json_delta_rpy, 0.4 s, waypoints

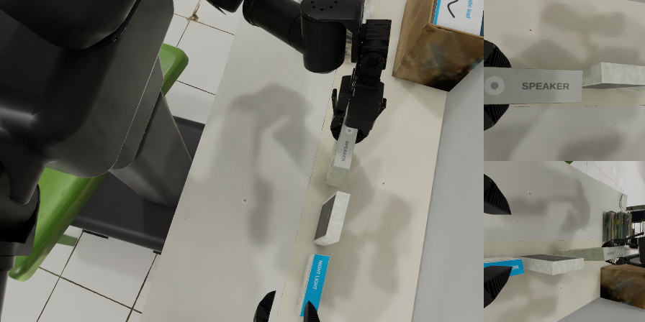R 394 -254 219, 1 82 -58, 100 -1 1, 59. L 437 113 165, 10 -34 -94, -99 -1 -10, 28. Camera 297 -231 969, -8 27 -96, 96 28 0

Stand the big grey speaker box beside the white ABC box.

{"right": {"position": {"x": 0.0, "y": 0.0, "z": -0.1}}, "left": {"position": {"x": 12.4, "y": -5.3, "z": -2.0}, "rotation": {"roll": -0.5, "pitch": 3.3, "yaw": -0.8}, "grip": 0.00}}
